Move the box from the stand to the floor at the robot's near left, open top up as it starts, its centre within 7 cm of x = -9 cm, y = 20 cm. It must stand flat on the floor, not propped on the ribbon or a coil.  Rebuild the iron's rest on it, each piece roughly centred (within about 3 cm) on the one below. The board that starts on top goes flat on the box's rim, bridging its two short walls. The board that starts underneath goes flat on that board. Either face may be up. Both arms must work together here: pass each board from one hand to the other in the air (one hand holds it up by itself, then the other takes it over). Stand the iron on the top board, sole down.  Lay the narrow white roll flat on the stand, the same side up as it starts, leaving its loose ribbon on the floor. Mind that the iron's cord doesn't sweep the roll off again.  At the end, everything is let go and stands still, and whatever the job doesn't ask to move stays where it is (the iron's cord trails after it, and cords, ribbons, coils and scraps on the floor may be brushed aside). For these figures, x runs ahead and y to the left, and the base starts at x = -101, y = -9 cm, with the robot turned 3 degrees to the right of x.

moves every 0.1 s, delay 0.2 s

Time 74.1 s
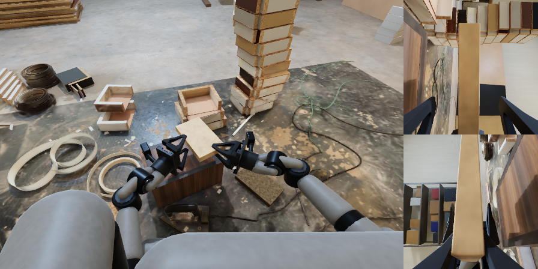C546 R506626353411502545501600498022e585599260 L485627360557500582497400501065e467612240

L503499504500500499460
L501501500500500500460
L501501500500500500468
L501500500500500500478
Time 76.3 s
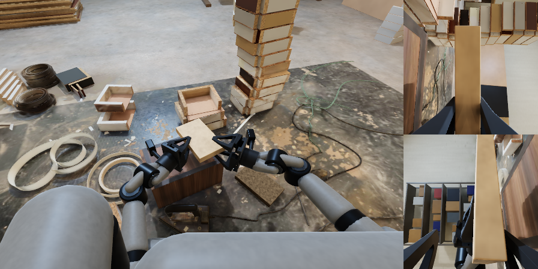C546 R508623353411499545499600500065e586599259 L488628364557501582498400503022e468612243

R531508486500502494500 L483498491
R527508492501503490500 L478500484
R525507497503505486500 L475499478
R521506500502505488500 L477500482
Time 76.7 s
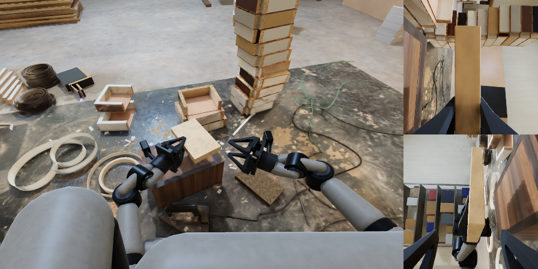C546 R520623350412504548506600503065e594596253 L483626362556500583497400502022e467612242

R518509500502504488500 L480503480
R517510500502505487500 L478501476
R517508501503505487500 L475501476
R517507502503505487500 L476504476500500501490
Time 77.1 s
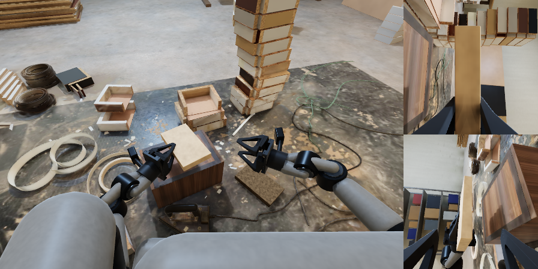C546 R527622351417514554520598507065e598593249 L474626354556500583497400502022e464612236

R518509501502505486500 L477503474
R518508502502505486500 L476501475
R518508502503504486500 L476502475501500501490
R519509502503504486500 L477501474
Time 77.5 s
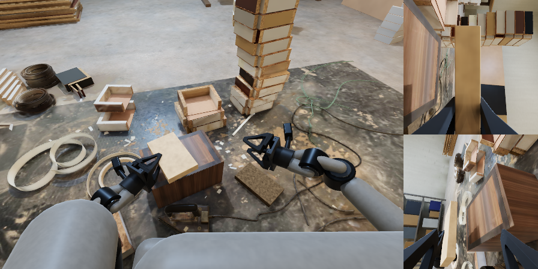C546 R534622353424523561537593510065e601592247 L464628345556501583498400503022e460611229

R519508502503504487500 L477502475
R519509503503503486500 L477503475
R520511503503502485500 L476504473
R519510503503502486500 L475503475500500501490
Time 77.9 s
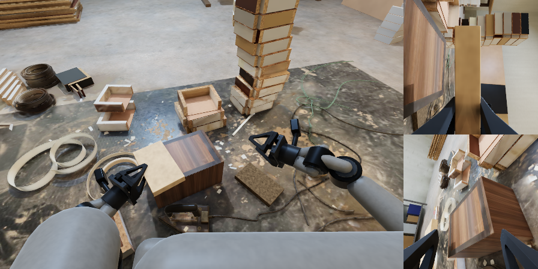C546 R540622355432531567552585513065e603590245 L455628335556500583499400501022e456609223

R519510504503501486491 L476505476
R519512504503499485491 L475506475e492494490
R519513504503499486495 L475507476e492494491
R518513505503497486494 L474509477499499502490
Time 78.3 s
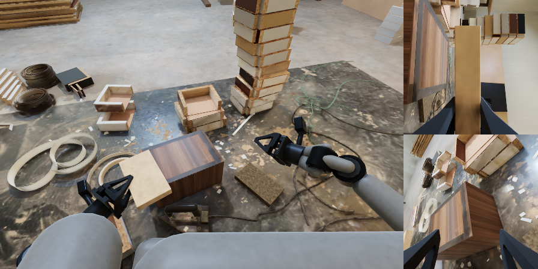C546 R546625356439539569566574516059e605588245 L445629326556500583499400501022e453606218

R519517504502495486493 L474510476
R518515504502495487500 L474509478
R515518502501493487491 L474513479498501502490
R514521501500491487491 L473515480498501503490
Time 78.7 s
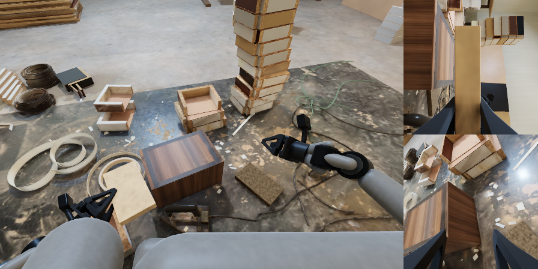C546 R553628359444545570577560522048e607585248 L435632317555501584501400501022e448603215

R514519502500492488495 L473514482498500503490
R513518503500491489491 L473516484498499503490
R512520502499489489491 L472519485499499503490
R513520501499491490495 L475519487498500503490
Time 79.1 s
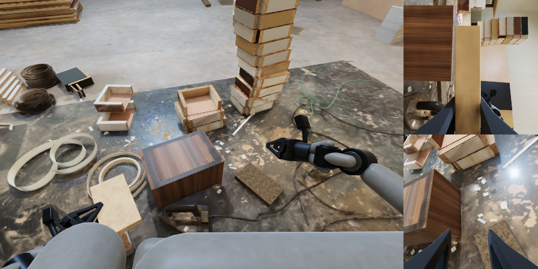C546 R557634361444552565582548532037e608582251 L426638310555504583503400503022e441599213

R512518502500490491491 L477521488498501503490e487495509
R511521502499488490490 L474522489498500504490e487496512
R512519502499491491494 L477517493499499503490
R509517504500490491491 L482517495499500502490
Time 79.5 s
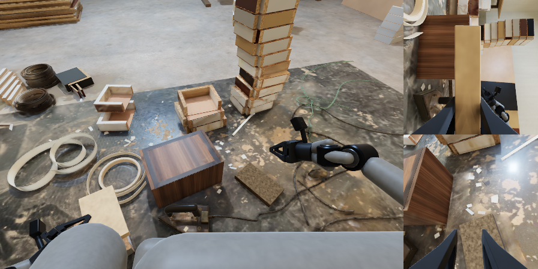C546 R562641361442560556581537545022e609579256 L416647304555508583507400505022e435596214

R510520502499488490491 L484519496
R509518502499491491500 L487516497499500502490
R508513504500493492493 L491512499e497502511
R506513503500492493493 L495511502
